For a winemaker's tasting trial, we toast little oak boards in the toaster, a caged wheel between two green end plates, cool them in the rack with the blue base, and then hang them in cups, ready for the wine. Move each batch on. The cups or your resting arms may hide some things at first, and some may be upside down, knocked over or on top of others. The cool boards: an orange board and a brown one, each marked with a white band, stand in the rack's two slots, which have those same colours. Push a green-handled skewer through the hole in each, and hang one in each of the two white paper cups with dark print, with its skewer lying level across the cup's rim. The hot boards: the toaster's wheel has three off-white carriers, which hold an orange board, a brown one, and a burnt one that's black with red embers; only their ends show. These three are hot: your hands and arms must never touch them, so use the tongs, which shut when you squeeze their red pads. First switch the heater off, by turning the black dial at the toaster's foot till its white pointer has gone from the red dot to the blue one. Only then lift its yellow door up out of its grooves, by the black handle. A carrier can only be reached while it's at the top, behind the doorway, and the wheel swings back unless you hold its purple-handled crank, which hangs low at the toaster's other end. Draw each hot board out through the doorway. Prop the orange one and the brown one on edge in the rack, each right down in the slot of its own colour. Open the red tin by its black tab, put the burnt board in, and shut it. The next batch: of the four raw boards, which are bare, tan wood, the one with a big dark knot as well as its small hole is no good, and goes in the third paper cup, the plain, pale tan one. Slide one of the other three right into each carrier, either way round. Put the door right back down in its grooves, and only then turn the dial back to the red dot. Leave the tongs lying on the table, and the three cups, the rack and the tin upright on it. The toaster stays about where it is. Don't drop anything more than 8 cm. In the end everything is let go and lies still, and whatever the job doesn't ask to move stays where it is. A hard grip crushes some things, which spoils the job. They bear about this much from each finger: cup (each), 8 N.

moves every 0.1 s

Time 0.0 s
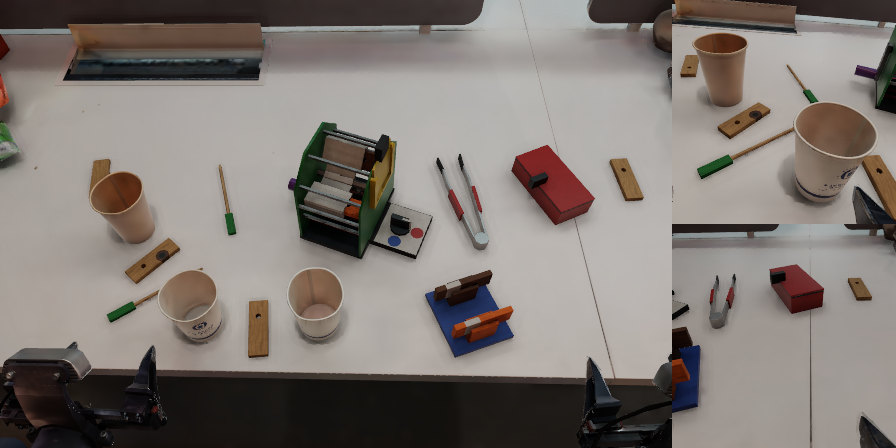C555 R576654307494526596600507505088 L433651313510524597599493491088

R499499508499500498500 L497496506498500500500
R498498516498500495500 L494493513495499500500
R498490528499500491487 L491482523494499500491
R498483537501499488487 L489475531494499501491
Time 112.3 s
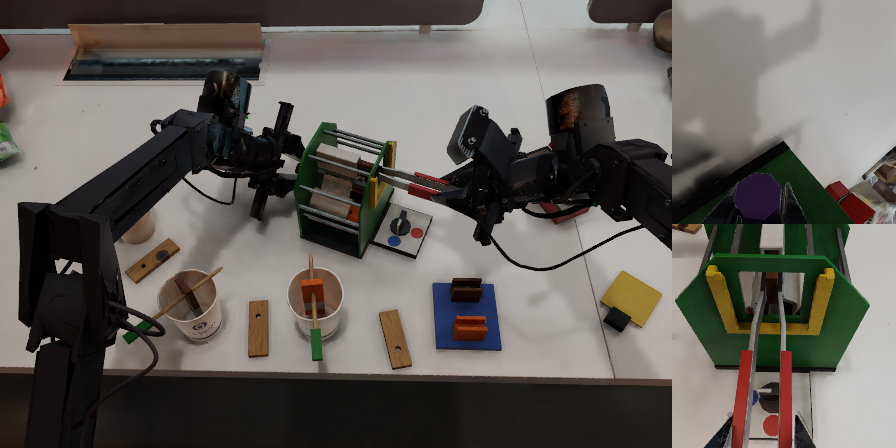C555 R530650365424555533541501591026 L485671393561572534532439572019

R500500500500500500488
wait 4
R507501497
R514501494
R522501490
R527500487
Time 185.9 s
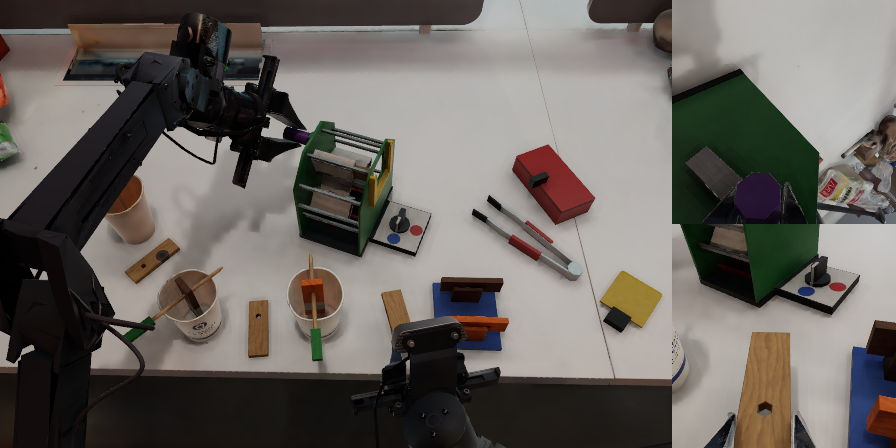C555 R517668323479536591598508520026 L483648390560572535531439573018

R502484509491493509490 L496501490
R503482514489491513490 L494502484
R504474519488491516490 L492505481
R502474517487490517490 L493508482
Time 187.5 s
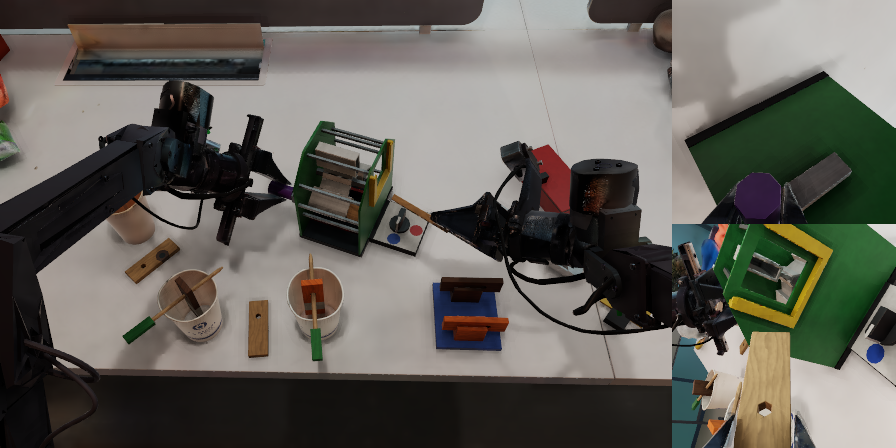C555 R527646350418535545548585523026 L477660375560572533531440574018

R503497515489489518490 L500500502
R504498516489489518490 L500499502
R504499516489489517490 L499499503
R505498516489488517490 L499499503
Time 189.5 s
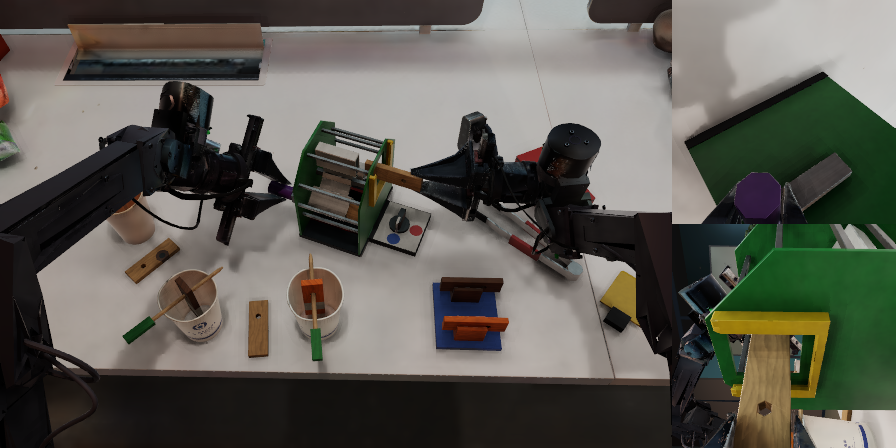C555 R522650369400500508499600498026 L477661376560572534532439573018

R499497501
R499497501
hold
hold
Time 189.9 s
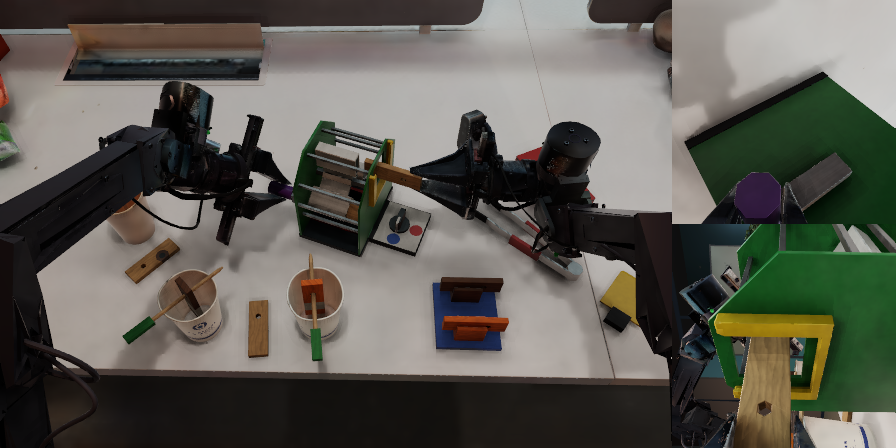C555 R521649370400500507500600499026 L477661376560572534532439573018

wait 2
R498499499
R497500499
R496500499
R496499500
R498499501
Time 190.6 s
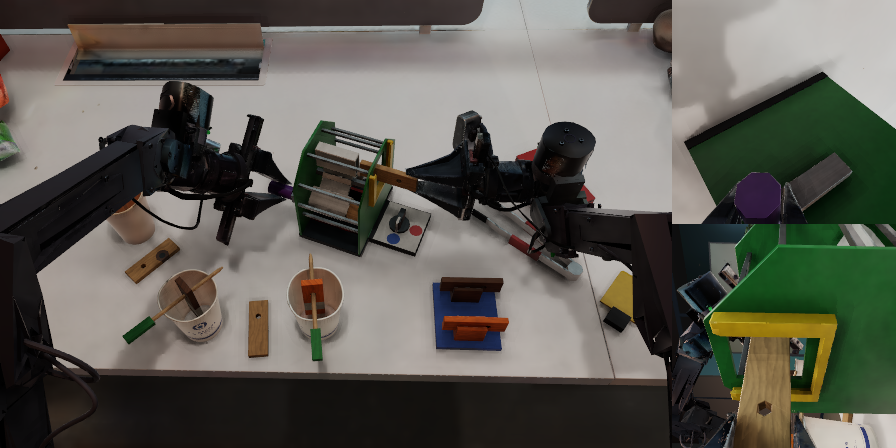C555 R520650369400500506500600499026 L477661376560572534532439573018

hold
hold
hold
hold
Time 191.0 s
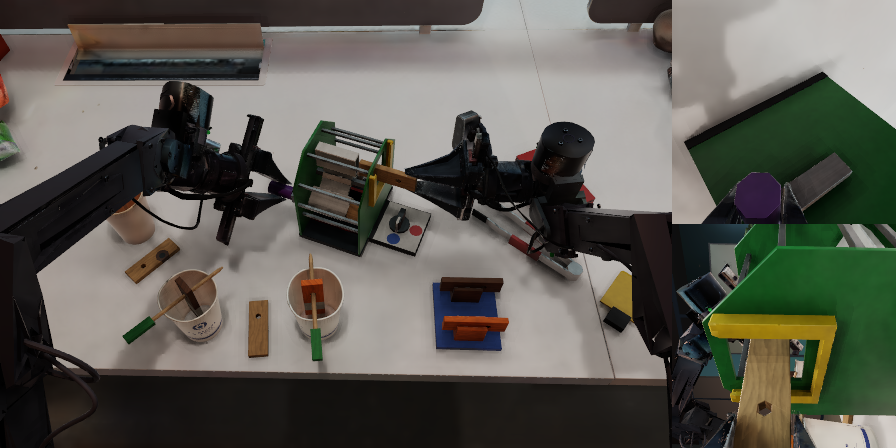C555 R520650369400500507500600499026 L477661376560572534532439573018

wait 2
R498499501
R497499501
R495499502
R494500501
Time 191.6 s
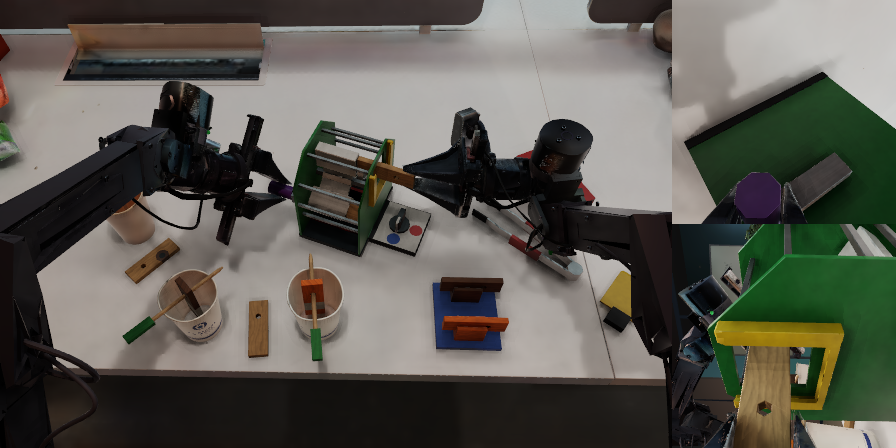C555 R519649370400500507500600500026 L477661376560572534532439573018

R494501501
R494502501
R494502501
R494502501
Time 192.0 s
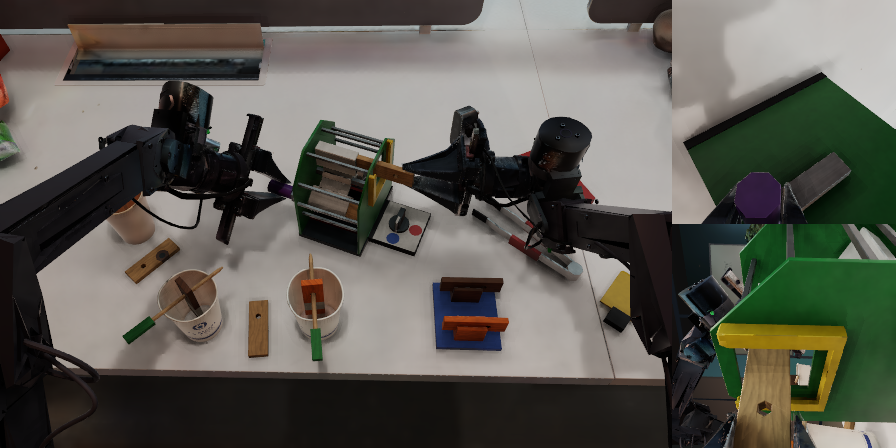C555 R519649370400500507500600500026 L477660376560572534532439572018

R495502500
R495502500
R495502500
R495502500
R495502500
R495502500
R495502500
R496502500
R497501500
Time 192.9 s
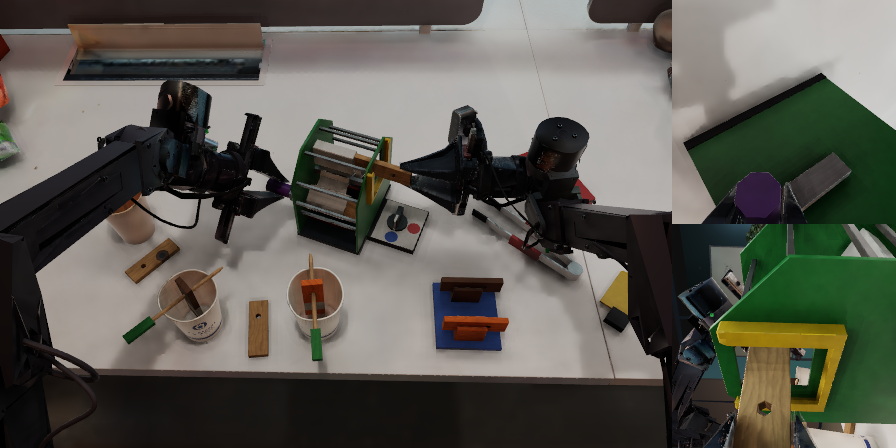C555 R518649371400499508500600500026 L477660377560572535531439573018

R499501499 L501501498
L502501498
L502500498
L501500498
L501501498
L502501498
R500502498 L502500499
R502503498 L501500499
R503503497 L501500498
R504503497 L501500498
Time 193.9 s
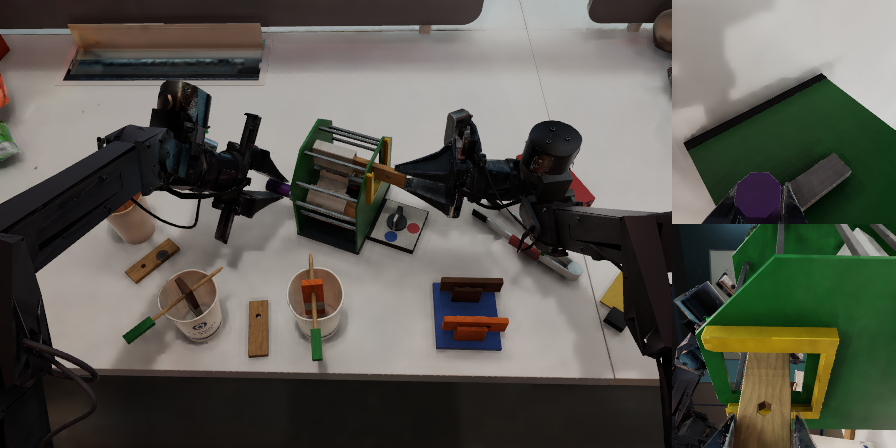C555 R516650371400500509499600499026 L476660377560572535531439573018

R508500497
R509499497
R509500497
R509500497
R509499497
R509499497
